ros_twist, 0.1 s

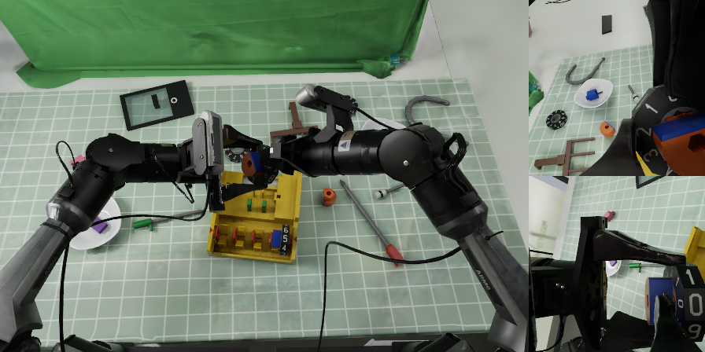R 288 -18 332, 30 70 -64, 25 -71 -66, 29. L 287 11 306, 18 -91 -37, -96 -9 -25, 64. Camera -1 -1 860, 44 0 -90, 0 -100 0

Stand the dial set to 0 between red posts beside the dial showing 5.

right_twist: {linear: {x: 0.000, y: 0.000, z: 0.000}, angular: {x: 0.00, y: 0.00, z: 0.00}}
right_gripper: {position: 0.030}
left_twist: {linear: {x: 0.000, y: 0.000, z: 0.000}, angular: {x: 0.00, y: 0.00, z: 0.00}}
left_gripper: {position: 0.023}
